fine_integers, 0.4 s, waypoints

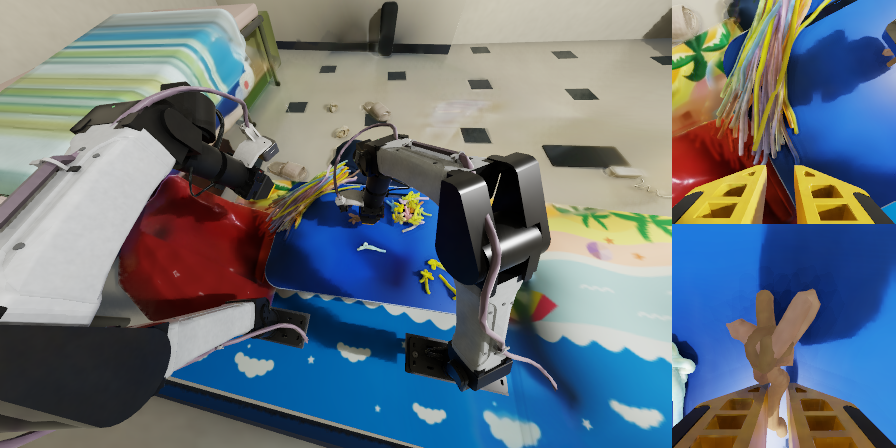R 334 5 38, -15 12 -98, 99 9 -14, 8. L 297 256 211, 38 -18 -91, -43 -90 0, 15. Camera 48 7 562, 43 15 -89, 17 -98 -8
33433,454,3796,-19982,-21726,217,815,29664,25609,21071,29027,-6563,6431,1472

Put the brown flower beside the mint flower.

33400,374,2152,-20185,-21504,642,398,29678,25599,21098,29022,-6565,6449,1487
